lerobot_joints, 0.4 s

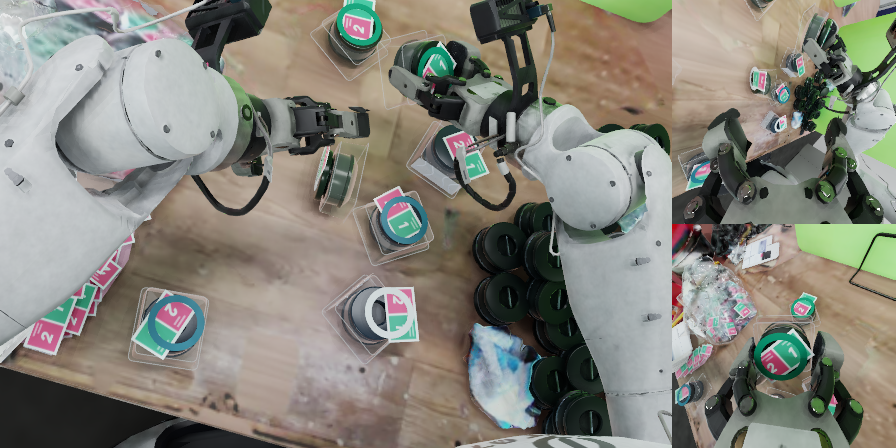R joints -76 -80 84 -92 -62 -16 44, 524 -130 142, 70 49 -51, 41 -87 -28, 77. L joints 55 -59 -47 -100 -1 30 -50, 415 15 200, 23 -70 -68, -6 -71 71, 103. Camera 148 201 861, 25 -28 -92, -8 -96 27
{"right_j1.pos": -75.9, "right_j2.pos": -79.7, "right_j3.pos": 84.0, "right_j4.pos": -91.5, "right_j5.pos": -61.7, "right_j6.pos": -15.8, "right_j7.pos": 44.4, "right_grip.pos": 64, "left_j1.pos": 54.8, "left_j2.pos": -58.7, "left_j3.pos": -46.7, "left_j4.pos": -100.3, "left_j5.pos": -0.8, "left_j6.pos": 30.1, "left_j7.pos": -50.3, "left_grip.pos": 85}

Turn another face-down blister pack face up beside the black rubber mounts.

{"right_j1.pos": -66.1, "right_j2.pos": -77.9, "right_j3.pos": 81.9, "right_j4.pos": -81.5, "right_j5.pos": -65.3, "right_j6.pos": -13.2, "right_j7.pos": 53.5, "right_grip.pos": 31, "left_j1.pos": 54.1, "left_j2.pos": -60.2, "left_j3.pos": -38.7, "left_j4.pos": -104.0, "left_j5.pos": 9.9, "left_j6.pos": 35.5, "left_j7.pos": -45.0, "left_grip.pos": 86}
